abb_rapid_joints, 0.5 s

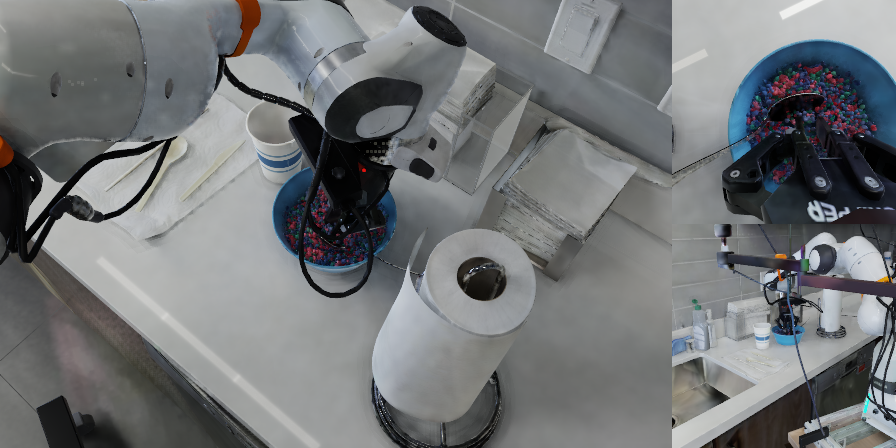R joints -2 52 2 -68 1 102 5, 663 -1 39, -35 3 -94, 10 99 -1, 23. Camera 417 -410 825, 27 44 -85, 86 -51 1
MoveAbsJ [-1.8,52.4,1.5,-68.4,0.6,101.7,4.8], vmax, fine, tool0;
g_MoveTo 22.9;

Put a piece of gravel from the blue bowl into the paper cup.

MoveAbsJ [-1.5,43.8,1.4,-83.5,0.4,117.0,5.3], vmax, fine, tool0;
g_MoveTo 23.0;
